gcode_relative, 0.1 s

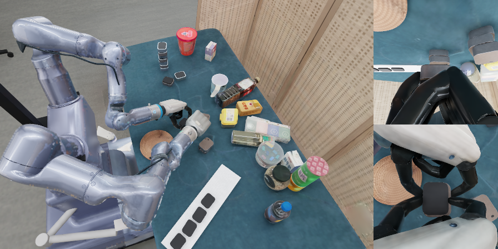R 413 -32 119, -30 51 -81, 86 52 0, 39, tips 8 94 120, -3 127 144, -13 80 91, -31 83 85, -46 81 73. L 405 -17 103, 36 -58 -73, 85 53 0, 46, tips 13 93 120, 31 132 139, 33 73 86, 42 80 64, 58 79 56. Camera 252 -503 907, 17 50 -85, 95 -32 0

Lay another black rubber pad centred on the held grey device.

T1 G91 G1 X1.0 Y-0.1 Z-0.6 A0.0 B0.0 C0.0 S25.5
T2 G91 G1 X0.0 Y0.0 Z0.0 A0.0 B0.0 C0.0 S26.4
